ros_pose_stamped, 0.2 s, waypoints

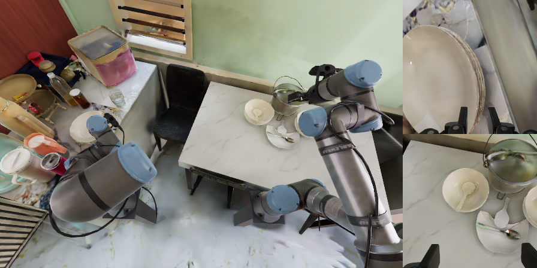R 372 -447 436, 48 1 -88, 0 -100 -1, 88. L 336 550 144, 33 42 -85, -50 -69 -53, 25. Camera -174 -13 1019, 52 -1 -85, 3 -100 3
right_pose: {position: {x: 0.3717, y: -0.4469, z: 0.4365}, orientation: {x: -0.969, y: 0.001, z: -0.248, w: 0.005}}
right_gripper: {position: 0.0876}
left_pose: {position: {x: 0.3364, y: 0.5503, z: 0.1442}, orientation: {x: -0.913, y: 0.299, z: -0.096, w: 0.260}}
left_gripper: {position: 0.0252}

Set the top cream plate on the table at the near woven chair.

left_pose: {position: {x: 0.3512, y: 0.5607, z: 0.1142}, orientation: {x: -0.913, y: 0.298, z: -0.097, w: 0.261}}
left_gripper: {position: 0.0256}
